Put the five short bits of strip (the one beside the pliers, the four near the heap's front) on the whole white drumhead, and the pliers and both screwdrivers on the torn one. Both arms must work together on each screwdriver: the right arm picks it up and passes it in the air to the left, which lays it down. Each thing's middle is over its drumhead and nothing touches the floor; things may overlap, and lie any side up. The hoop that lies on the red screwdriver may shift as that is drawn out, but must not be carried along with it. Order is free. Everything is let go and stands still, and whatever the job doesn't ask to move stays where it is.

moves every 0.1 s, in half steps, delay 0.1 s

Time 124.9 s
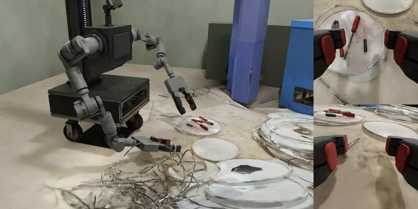C520 R527725673583530547552491415106e418626607 L562698766542579455424503435106e504579877

R484502491
R484502491499500498500
R487504492
R487504494
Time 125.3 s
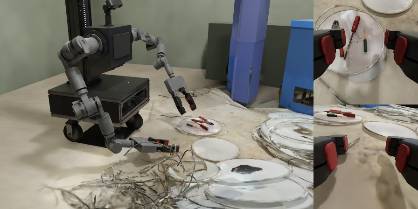C520 R524725672583530547551492415106e416627606 L562698766542579455424503435106e504579877

R487502494
R487502494497500499500
R490504495e489506506
R492504494
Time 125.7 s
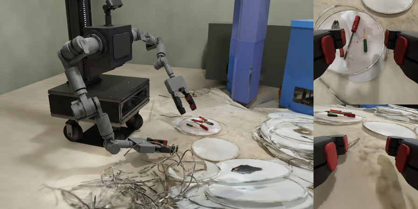C520 R522725671583529547551491414106e415627606 L562698766542579455424503435106e504579877

R492504494499500498500
R492504496e496506512
R491504499
R493504498
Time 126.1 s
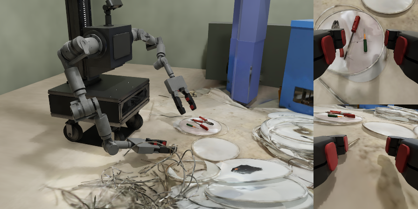C520 R521725670584528547551491414106e414628606 L562698766542579455424503435106e504579877

R495502498
R494504496
R494504496
R493504498
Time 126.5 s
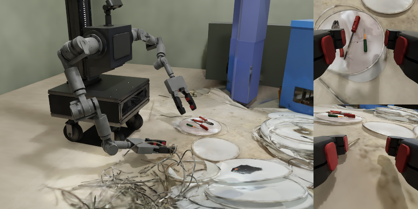C520 R520725669584528547551491414106e414628606 L562698766542579455424503435106e504579877

R493504498
R495504498
R494504496497498497500e493506509
R493504498e493506511
